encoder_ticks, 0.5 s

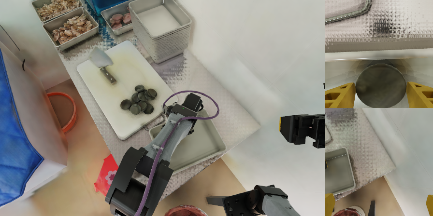R joints -21 58 98 -90 -5 -11, 176 -279 357, 63 -14 -76, -15 -99 5, 93. L joints -42 116 83 -50 -8 -50, 315 -20 30, 18 3 -98, 16 -99 0, 50. Camera 93 85 750, 43 -10 -90, -22 -97 0
1813,2710,3160,1027,1988,1923,93,1575,3369,2989,1479,1957,1476,50

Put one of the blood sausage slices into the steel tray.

1813,2710,3160,1027,1988,1923,93,1576,3379,2986,1487,1960,1483,47
